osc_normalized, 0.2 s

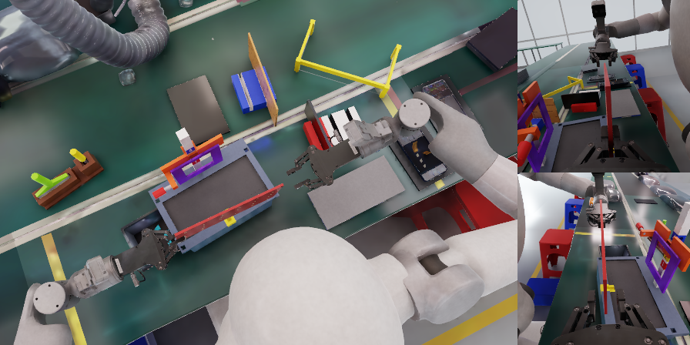R 264 -128 241, -1 98 -21, 100 3 9, 26. L 258 146 216, 3 -100 0, -100 -3 -9, 5. Camera 90 43 1037, 26 -12 -96, -42 -91 0

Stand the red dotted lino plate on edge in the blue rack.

[0.006, 0.137, -0.028, -0.004, 0.002, -0.002, 0.26, 0.000, -0.001, 0.004, 0.000, 0.000, 0.000, 1.00]
